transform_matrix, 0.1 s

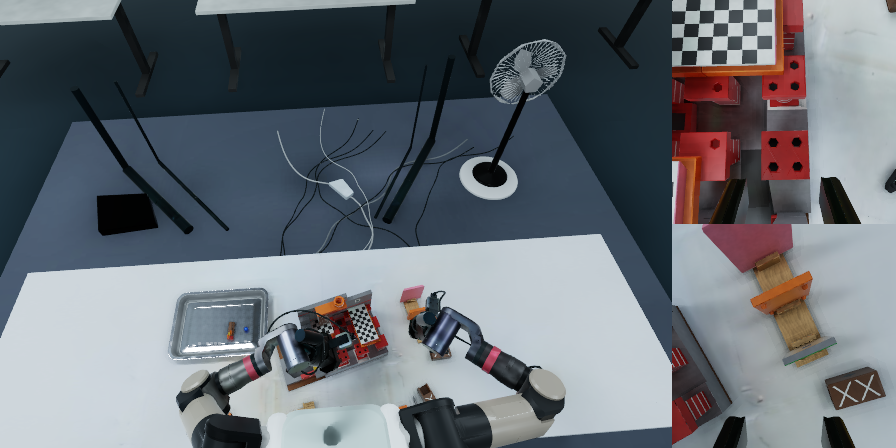R 338 -315 162, 33 -1 -94, -26 -96 -8, 46. L 296 -19 130, 14 -49 -86, -97 -26 -1, 45. Camera -96 -14 1426, 57 -3 -82, -8 -100 -2
right matrix: 0.906 -0.262 0.333 0.338 -0.275 -0.961 -0.009 -0.315 0.322 -0.083 -0.943 0.162; gripper: 0.046
left matrix: 0.222 -0.965 0.138 0.296 -0.834 -0.261 -0.486 -0.019 0.505 -0.008 -0.863 0.130; gripper: 0.045

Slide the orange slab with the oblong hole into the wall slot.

right matrix: 0.893 -0.359 0.273 0.310 -0.369 -0.929 -0.014 -0.297 0.259 -0.089 -0.962 0.136
left matrix: 0.221 -0.966 0.136 0.295 -0.834 -0.260 -0.487 -0.020 0.505 -0.006 -0.863 0.130; gripper: 0.046
